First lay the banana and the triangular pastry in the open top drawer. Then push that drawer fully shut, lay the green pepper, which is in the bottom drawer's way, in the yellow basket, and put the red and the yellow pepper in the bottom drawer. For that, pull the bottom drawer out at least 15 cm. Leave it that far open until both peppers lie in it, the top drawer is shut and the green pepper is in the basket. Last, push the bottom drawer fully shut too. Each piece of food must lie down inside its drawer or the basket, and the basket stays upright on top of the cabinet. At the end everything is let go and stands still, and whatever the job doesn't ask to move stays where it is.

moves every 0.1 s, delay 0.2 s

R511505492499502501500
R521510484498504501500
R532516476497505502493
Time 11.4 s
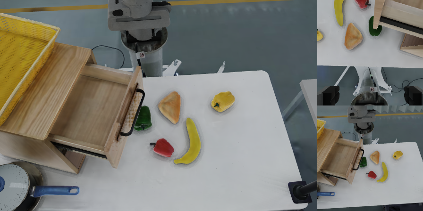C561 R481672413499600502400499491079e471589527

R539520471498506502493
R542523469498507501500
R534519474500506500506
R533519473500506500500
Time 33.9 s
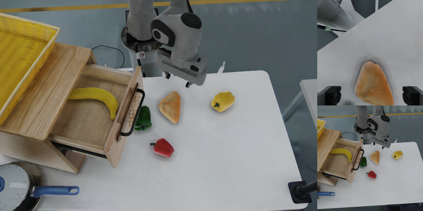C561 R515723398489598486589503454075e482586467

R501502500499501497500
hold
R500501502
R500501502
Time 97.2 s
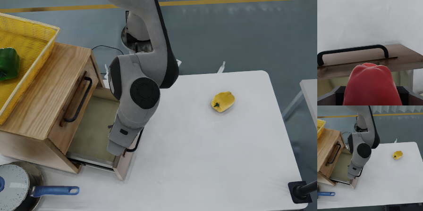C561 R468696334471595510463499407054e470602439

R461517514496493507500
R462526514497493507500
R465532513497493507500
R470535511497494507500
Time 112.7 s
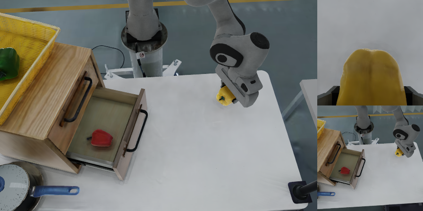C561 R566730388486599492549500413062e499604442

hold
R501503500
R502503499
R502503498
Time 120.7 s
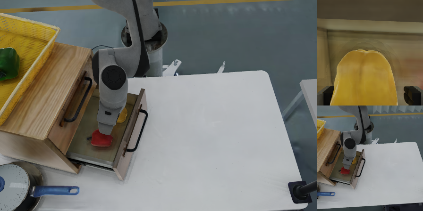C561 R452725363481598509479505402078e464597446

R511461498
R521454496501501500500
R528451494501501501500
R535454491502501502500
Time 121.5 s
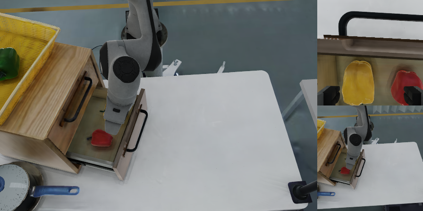C561 R462708355477597506480501402078e469593451

R533490489503503503500
R536499485503502504500
R536507482503502505500
R534511482504502505500
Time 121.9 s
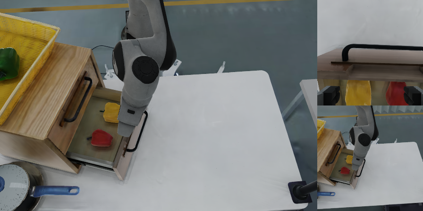C561 R472703351475597506478500402078e472593451

R534519481504502506500
R532524480504502506500
R532527478504502507500
R522521484504502505500
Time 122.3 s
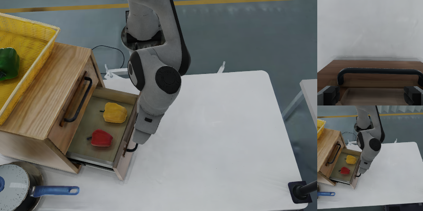C561 R482706346470595506477499403078e475597445

R515525484504502506500
R508529484504502508500
R495525490503502507500
R485520495503502506500
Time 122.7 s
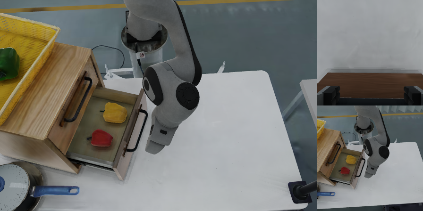C561 R492715341464593508476499403078e479605435

R477510501503501503500
R473501505502501502500
R473495507
R473494509
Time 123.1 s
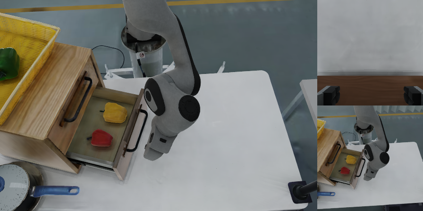C561 R488722339459591510475499403078e480610431

R468494513
R463494517
R455493521
R446492524
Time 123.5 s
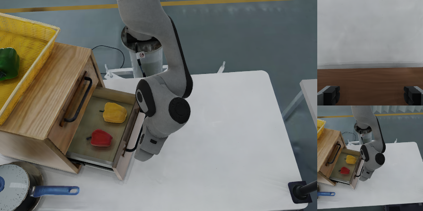C561 R481723339458590510473499404078e478610431

R453492522
R451492523
R451492524
R461492521
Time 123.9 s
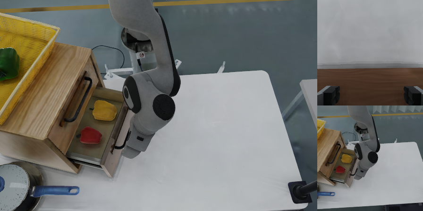C561 R470723341459590510474499403078e475608433

R457492522
R454492524
R461492522
R460492522
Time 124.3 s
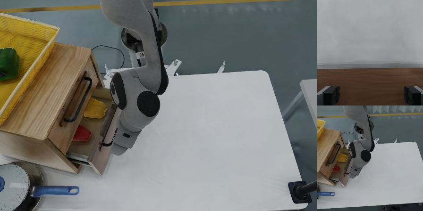C561 R460723344459591510474499403078e471606435

R462492522
R469492520
R471492520
R473492520
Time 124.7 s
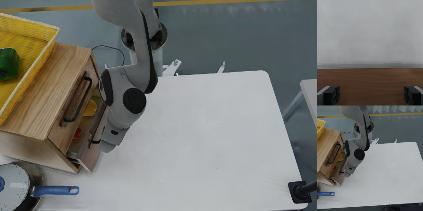C561 R450723346459591510474499403078e468605436

R478492518
R479492518
R480492518
R483492517
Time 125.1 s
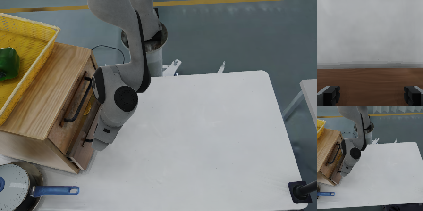C561 R445723347459591510474499403078e467604437

R483492517
R483492517
R483492517
R482492518
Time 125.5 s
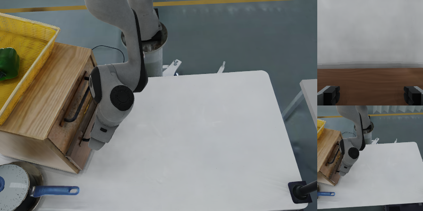C561 R442723348459591510474499403078e466604437

R482492518
R484492517
R487492516
R490492516
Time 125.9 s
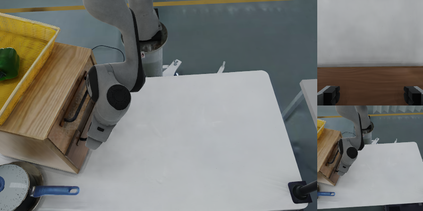C561 R440723349459591510474498403078e465604437

R491492515
R491492515
R492492515
R494492513
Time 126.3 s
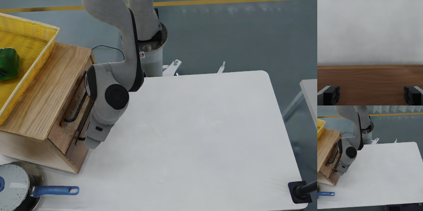C561 R439723349459591510474498403078e465604438

R494492512
R494492512
R494492512
R494492511503500500500
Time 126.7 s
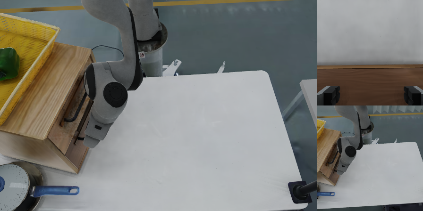C561 R438723350460591509475498403078e465603438

R494492511503500501500
R494492511503500501500
R494492511
R494492511
R494492511
R494492511503500501500
R494492511
R494492511
R494492511
R506491507503500501500
R518489504503500501500
R530483500
R542477495502500500500
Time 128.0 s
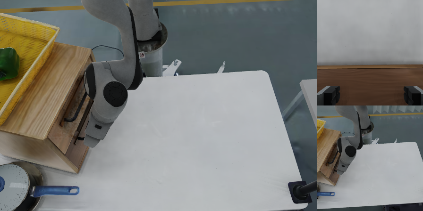C561 R439723350460591509475498403078e465603439

R544478491
R547471489500501497500
R546465489500502496500
R542456488500503495500
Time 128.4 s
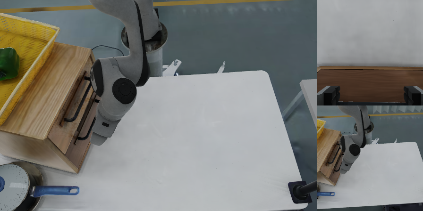C561 R446717350458590509477499403078e467600442

R539448488500502494500
R533447488500501494500
R529448490500500493500
R523465492500500495500
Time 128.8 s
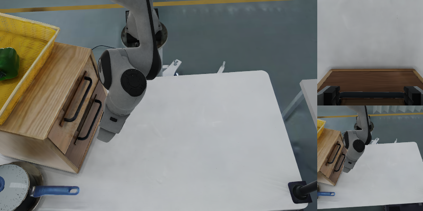C561 R455704348461592509475499403078e470596446

R519482493501500496500
R516495494502500497500
R515503494502500496500
R515504494502501496500
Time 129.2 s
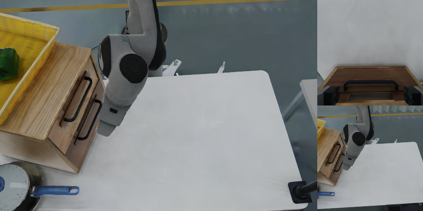C561 R457693348463593507475498403078e471593452

R515504493502501497500
R513503493
R509502492
R505502494
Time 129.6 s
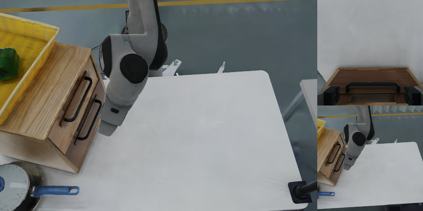C561 R459693348465593509475499403078e472593451

R501502496
R499501498
hold
hold
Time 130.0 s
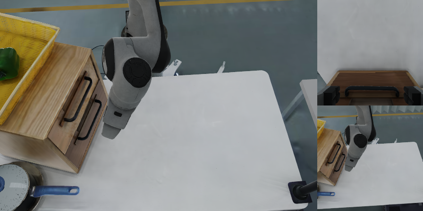C561 R462694346466594509475501403078e472594450

R499499501
R499499502
R499499502
R499499502
R499499502
R499499502
R499499502
R499499502
R499499502
R499499502
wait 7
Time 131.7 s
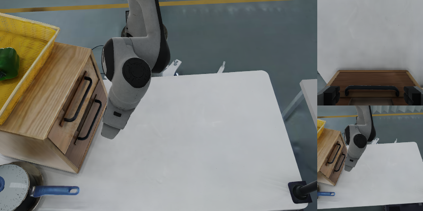C561 R461694346466594510474501403078e472594450

done
